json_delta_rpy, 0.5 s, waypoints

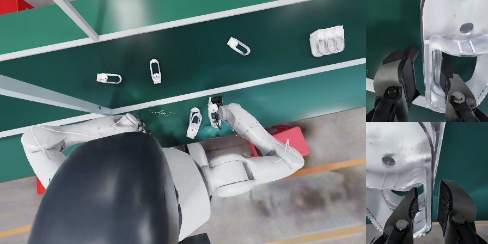R 220 -378 46, 0 0 -100, -1 -100 0, 21. L 267 153 51, 0 -1 -100, -54 84 0, 21. Camera 176 -120 1069, 6 -2 -100, -20 -98 0

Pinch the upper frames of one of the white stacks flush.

{"right": {"position": {"x": 1.2, "y": 0.9, "z": 0.5}, "rotation": {"roll": 0.0, "pitch": -0.2, "yaw": 0.0}, "grip": 0.00}, "left": {"position": {"x": 0.0, "y": 2.4, "z": -1.2}, "rotation": {"roll": 0.1, "pitch": 0.1, "yaw": 0.3}, "grip": 0.00}}
